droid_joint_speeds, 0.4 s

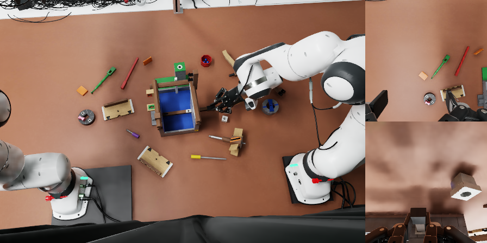R joints 25 19 15 -141 104 147 25, 323 -142 44, -6 71 -71, -100 -8 0, 24. L joints 2 1 -3 -87 0 91 2, 574 522 498, 6 -2 -100, -3 -100 1, 88. Camera -165 28 1171, 35 -1 -94, -6 -100 -1

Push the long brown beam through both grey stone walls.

[0.03, 0.02, 0.01, 0.04, 0.02, 0.02, 0.01, 1.00, 0.00, 0.00, 0.00, 0.00, 0.00, 0.00, 0.00, 0.00]
